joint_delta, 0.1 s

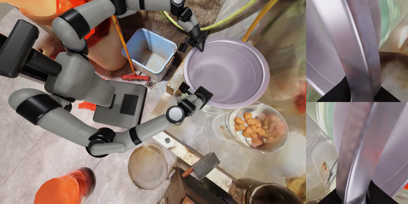R joints -64 17 -48 -70 -37 -17 -50, 637 28 531, 50 40 -77, 39 68 61, 17. L joints -59 57 -44 -72 -29 -36 -39, 601 307 533, 57 -27 -78, -54 60 -60, 15. Camera 465 -149 1063, -16 21 -97, 98 17 -12

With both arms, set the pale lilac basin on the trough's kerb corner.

R501536483454516515506483 L496534471443516537509485
